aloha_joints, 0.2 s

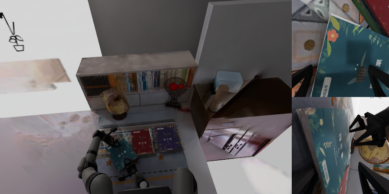R joints 6 24 -66 -103 -85 35 -3, 355 125 44, 81 50 -30, 26 15 95, 62. L joints -34 26 -24 -61 0 44 -73, 516 213 38, -2 -58 -81, -65 -61 45, 89. Camera -113 -13 1204, 70 -4 -71, -8 -100 -3
[-0.586, 0.455, -0.417, -1.062, 0.006, 0.769, -1.279, 0.99, 0.105, 0.424, -1.155, -1.801, -1.477, 0.607, -0.053, 0.69]

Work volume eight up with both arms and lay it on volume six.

[-0.586, 0.453, -0.418, -1.062, 0.004, 0.771, -1.274, 0.99, 0.088, 0.410, -1.158, -1.806, -1.483, 0.613, -0.087, 0.48]
